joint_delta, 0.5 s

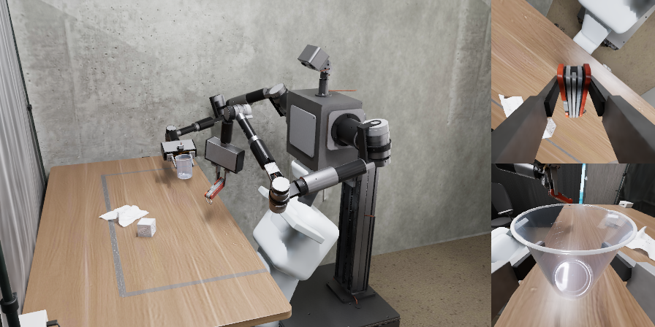R joints -35 39 27 -79 142 65 -87, 541 -248 126, 1 95 -31, 100 -1 0, 69. L joints 11 89 -30 -91 -77 107 63, 464 62 157, 4 -21 -98, -57 80 -20, 30. Camera 954 1675 845, -32 -88 -34, -94 34 0

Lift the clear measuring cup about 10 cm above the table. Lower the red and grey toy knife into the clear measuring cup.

R537539480434461421583489 L456559353662407423347489
